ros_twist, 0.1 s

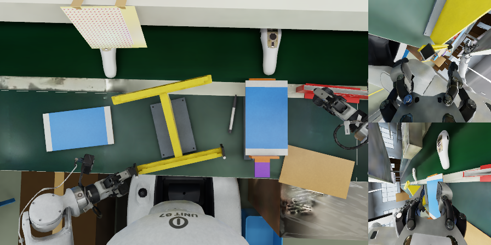R 410 -401 190, 67 59 -45, -8 -55 -83, 30. L 143 168 131, 28 -74 -61, 57 -39 73, 90. Camera 298 -12 962, 3 1 -100, 0 -100 -1

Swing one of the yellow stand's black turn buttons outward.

right_twist: {linear: {x: -0.222, y: 0.030, z: -0.120}, angular: {x: 1.03, y: -0.18, z: -0.20}}
right_gripper: {position: 0.030}
left_twist: {linear: {x: -0.042, y: -0.154, z: -0.051}, angular: {x: -0.23, y: 0.18, z: 0.61}}
left_gripper: {position: 0.090}
